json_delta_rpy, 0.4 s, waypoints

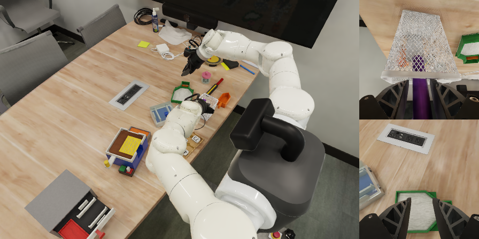R 536 -493 170, 53 22 -82, 38 -92 0, 27. L 354 -406 121, 11 -84 -53, 99 13 0, 29. Camera 31 322 956, 34 -52 -78, -83 -56 1

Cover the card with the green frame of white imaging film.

{"right": {"position": {"x": -5.4, "y": 5.1, "z": -8.5}, "rotation": {"roll": -0.6, "pitch": 0.9, "yaw": -0.4}}, "left": {"position": {"x": -3.0, "y": 11.5, "z": 6.7}}}
